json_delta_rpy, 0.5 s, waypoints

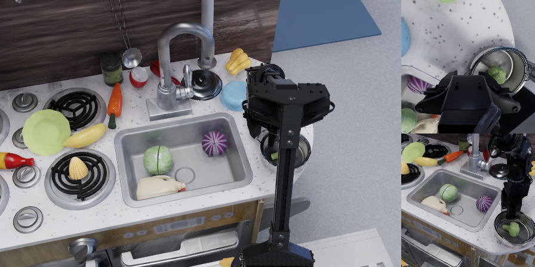R 319 -87 33, -13 -7 -99, -77 -62 14, 33. Camera -253 166 862, 58 -12 -80, -21 -98 0

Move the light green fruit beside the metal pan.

{"arm": {"position": {"x": 9.5, "y": -2.2, "z": 20.3}, "rotation": {"roll": 0.9, "pitch": -0.1, "yaw": 4.0}, "grip": 0.67}}
